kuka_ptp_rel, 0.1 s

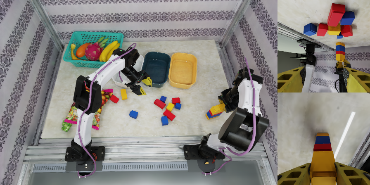R joints -28 81 64 -73 -1 45, 203 -412 118, 1 0 -100, -96 -29 -1, 31. L joints -32 123 110 -77 50 -91, 290 -20 156, -39 -65 -65, 86 -51 -2, 52. Camera -164 10 939, 49 1 -87, -1 -100 -2

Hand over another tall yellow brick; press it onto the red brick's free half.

R: PTP_REL {A1 0.06, A2 0.30, A3 -0.07, A4 0.06, A5 0.07, A6 0.06}
R: GRIP(0.0)
L: GRIP(52.5)
